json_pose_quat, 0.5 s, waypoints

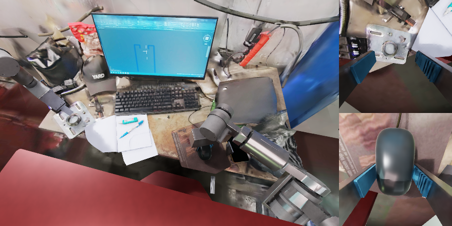R 326 -77 36, 1 0 -100, 40 -92 0, 59. L 313 544 142, 9 -4 -99, -38 -92 0, 74. Base. Head 15 60. Camera 55 20 724, 50 11 -86, 24 -97 1
{"right": {"position": [0.326, -0.077, 0.036], "rotation": [0.002, -0.979, -0.205, -0.003], "gripper": 0.059}, "left": {"position": [0.313, 0.544, 0.142], "rotation": [0.010, 0.979, -0.195, 0.049], "gripper": 0.074}, "base": [0.000, 0.000, 0.000], "head": [0.260, 1.048]}

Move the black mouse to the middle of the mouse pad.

{"right": {"position": [0.338, -0.065, 0.027], "rotation": [0.001, -0.979, -0.204, -0.001], "gripper": 0.047}, "left": {"rotation": [0.009, 0.979, -0.195, 0.050]}, "head": [0.260, 1.047]}
